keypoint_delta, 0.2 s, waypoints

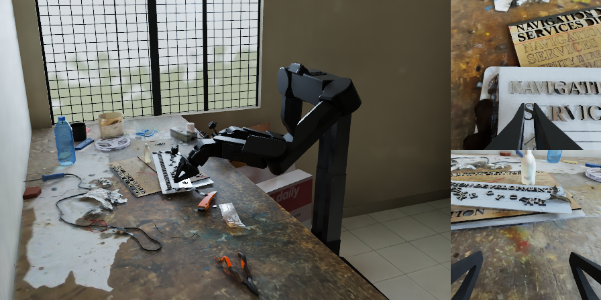R -106 734 2013, -87 37 -32, -34 -1 94, 99. L -194 735 1666, -67 73 -15, -24 -2 97, 10. Camera 777, 0 34 94, 100 0 0

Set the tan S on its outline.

L501504504502501496500501505
